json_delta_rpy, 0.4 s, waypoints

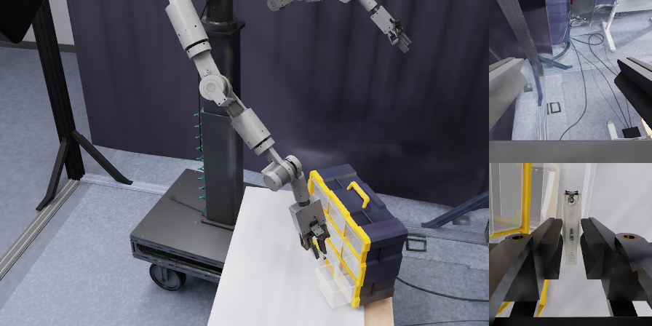R 604 -507 199, 28 8 -96, -63 -73 -25, 15. L 698 468 535, 75 -1 -66, 1 -100 2, 74. Base. Camera 837 -1734 1381, -31 77 -56, 93 37 0

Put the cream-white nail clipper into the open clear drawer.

{"right": {"position": {"x": 26.7, "y": -22.1, "z": 26.2}, "rotation": {"roll": 1.5, "pitch": -0.6, "yaw": -8.6}, "grip": 0.00}, "left": {"position": {"x": 0.1, "y": -0.2, "z": -0.2}}, "base": {"forward": -0.1, "left": 0.0, "turn_left": 0.0}}
